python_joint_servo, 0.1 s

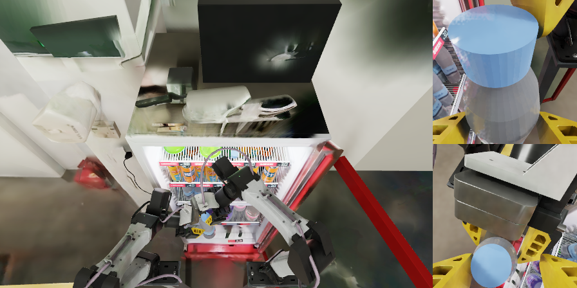R joints 37 84 70 -64 -40 -73, 166 27 648, -25 62 -75, 91 41 3, 52. L joints -14 58 22 -23 62 55, 153 44 577, 3 -91 -41, -100 -4 0, 51. Camera -99 -22 1448, 57 1 -82, 1 -100 -1
right.servo_j([0.638, 1.459, 1.223, -1.118, -0.692, -1.282])
right.gripper.move(0.052)
left.servo_j([-0.244, 1.009, 0.379, -0.397, 1.075, 0.968])
left.gripper.move(0.051)

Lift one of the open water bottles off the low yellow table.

right.servo_j([0.606, 1.314, 1.032, -0.932, -0.802, -1.111])
left.gripper.move(0.011)
